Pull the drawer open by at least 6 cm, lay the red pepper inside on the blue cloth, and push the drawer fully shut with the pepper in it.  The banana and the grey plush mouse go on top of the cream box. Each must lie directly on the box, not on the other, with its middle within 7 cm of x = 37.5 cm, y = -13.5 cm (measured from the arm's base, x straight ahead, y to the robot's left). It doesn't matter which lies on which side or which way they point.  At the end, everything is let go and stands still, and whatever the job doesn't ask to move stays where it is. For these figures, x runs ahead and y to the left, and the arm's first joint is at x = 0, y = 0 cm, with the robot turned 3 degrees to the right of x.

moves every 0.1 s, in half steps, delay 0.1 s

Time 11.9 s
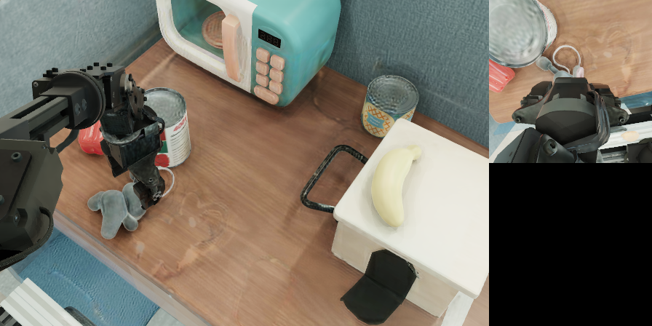C556 R471641332499600498439501579048

R496518499
R498530498
R498538498
R499532496
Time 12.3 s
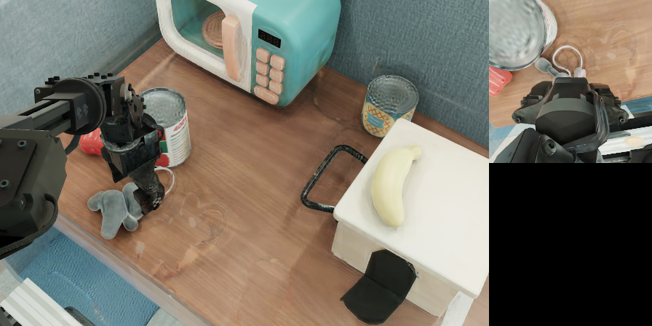C556 R471645332499600499439500579048

R499522496
R500510500500500500460
R500504500500502500460
R500502498498502500462
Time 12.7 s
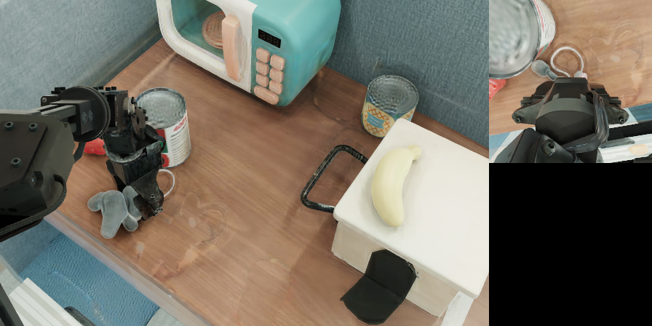C556 R471648332499600499439501579039

R500500500500500500462
R500502500500500500462
R500490498
R500476500
R500456500
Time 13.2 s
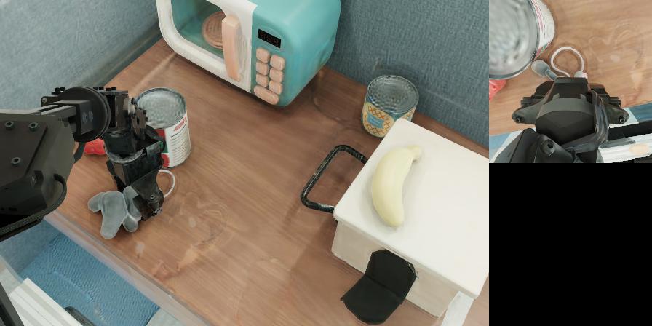C556 R471648332499600498439501580038

R498438502
R500442510
R500454512506500501490
R501468516508500501490
